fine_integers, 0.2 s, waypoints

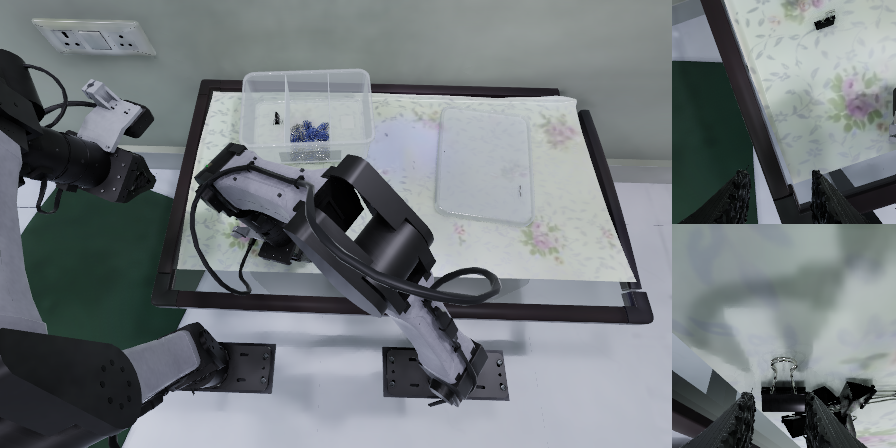R 205 47 27, -11 -40 -91, 95 -31 2, 27. L 259 289 204, 33 -13 -93, -35 -94 0, 33. Camera 6 -13 662, 38 1 -93, 3 -100 0
20511,4667,2735,22925,16667,-4894,2695,25899,28947,20370,29762,-5373,5446,3255

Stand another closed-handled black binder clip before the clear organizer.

20596,4666,1725,22889,16644,-4906,2644,25899,28948,20370,29763,-5373,5445,3240
